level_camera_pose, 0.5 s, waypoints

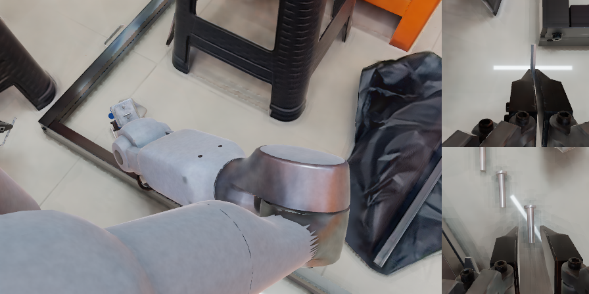R -192 930 460, -21 89 42, 89 -1 46, 18. L -464 851 475, 27 85 45, 85 0 -52, 3. Camera 951, 0 89 45, 100 0 0
R452733365479589542589499546018 L384713369527585545585500448003

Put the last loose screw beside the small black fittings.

R454715361479588542589499546018 L384713369527585545585500448000
